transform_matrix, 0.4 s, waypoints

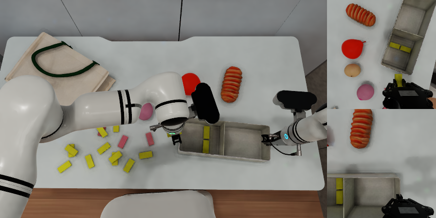R 267 -343 64, 0 0 -100, -12 -99 0, 2. L 295 -30 126, 4 -5 -100, -97 -24 -3, 19. Camera 149 -6 841, 30 1 -96, -1 -100 -1
right matrix: 0.993 -0.119 -0.003 0.267 -0.119 -0.993 -0.002 -0.343 -0.003 0.002 -1.000 0.064; gripper: 0.002
left matrix: 0.237 -0.971 0.044 0.295 -0.970 -0.239 -0.048 -0.030 0.057 -0.031 -0.998 0.126; gripper: 0.019

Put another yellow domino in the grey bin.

right matrix: 0.993 -0.120 -0.003 0.267 -0.120 -0.993 -0.002 -0.344 -0.003 0.002 -1.000 0.064; gripper: 0.000
left matrix: -0.068 -0.995 0.075 0.290 -0.993 0.061 -0.100 -0.069 0.095 -0.081 -0.992 0.122; gripper: 0.000
